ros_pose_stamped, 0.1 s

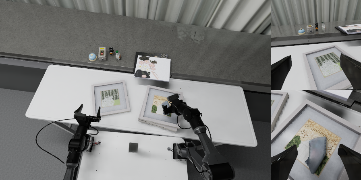R 248 -201 156, 58 28 -77, 43 -90 0, 77. L 183 277 167, 99 -5 -15, -7 -100 -7, 100. Camera -110 6 1001, 46 1 -89, 7 -100 2
right_pose: {position: {x: 0.2483, y: -0.2008, z: 0.1565}, orientation: {x: -0.916, y: -0.209, z: -0.333, w: 0.077}}
right_gripper: {position: 0.0765}
left_pose: {position: {x: 0.1835, y: 0.2773, z: 0.1673}, orientation: {x: -0.758, y: 0.049, z: -0.651, w: 0.006}}
left_gripper: {position: 0.0998}

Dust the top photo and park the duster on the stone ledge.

right_pose: {position: {x: 0.2531, y: -0.1988, z: 0.1450}, orientation: {x: -0.916, y: -0.207, z: -0.334, w: 0.077}}
right_gripper: {position: 0.0754}
